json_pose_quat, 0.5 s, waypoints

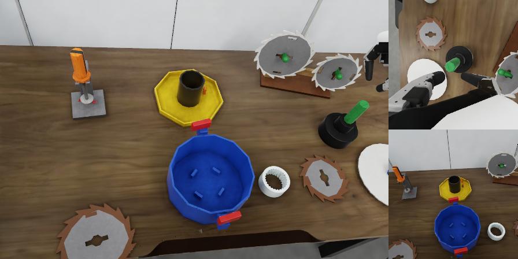R 489 -382 202, -24 14 -96, 97 7 -24, 26, tips -5 119 183, -5 164 178, -14 122 115, -33 124 111, -52 127 109. L 183 327 46, 18 -96 -19, 57 26 -78, 27, tips 9 119 180, 8 165 176, 17 124 114, 36 124 110, 55 128 108. Camera 84 181 724, 50 -20 -84, -16 -98 14
{"right": {"position": [0.489, -0.382, 0.202], "rotation": [0.137, -0.683, -0.717, 0.034], "gripper": 0.026, "thumb": [-0.005, 0.119, 0.183], "index": [-0.005, 0.164, 0.178], "middle": [-0.014, 0.122, 0.115], "ring": [-0.033, 0.124, 0.111], "little": [-0.052, 0.127, 0.109]}, "left": {"position": [0.183, 0.327, 0.046], "rotation": [0.262, 0.181, 0.750, -0.580], "gripper": 0.027, "thumb": [0.009, 0.119, 0.180], "index": [0.008, 0.165, 0.176], "middle": [0.017, 0.124, 0.114], "ring": [0.036, 0.124, 0.110], "little": [0.055, 0.128, 0.108]}}

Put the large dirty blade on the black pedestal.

{"right": {"position": [0.367, -0.328, 0.132], "rotation": [0.200, -0.561, -0.798, 0.093], "gripper": 0.033}, "left": {"position": [0.158, 0.315, 0.026], "rotation": [0.352, -0.120, 0.702, -0.607], "gripper": 0.033}}
